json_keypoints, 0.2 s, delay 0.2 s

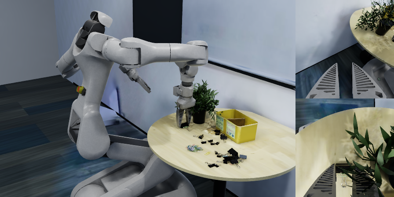R 310 17 20, 2 11 -99, 99 10 3, 52. L 277 394 112, 59 -26 -76, -40 -92 0, 40. Base. Camera -651 -1493 819, 41 84 -34, 90 -44 0
{"right": {"points": [306.8, 3.7, 139.5, 274.0, 12.9, 19.0, 345.3, 20.3, 21.5]}, "left": {"points": [205.7, 424.5, 203.8, 265.2, 366.3, 112.4, 288.8, 420.9, 112.4]}, "base": [0.0, 0.0, 0.000]}

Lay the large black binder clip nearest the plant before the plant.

{"right": {"points": [304.7, 5.3, 146.4, 282.0, 15.5, 24.5, 346.8, 22.4, 30.6]}, "left": {"points": [205.7, 424.6, 203.7, 265.0, 365.9, 112.4, 288.9, 421.2, 112.3]}, "base": [-0.2, 0.0, -0.001]}
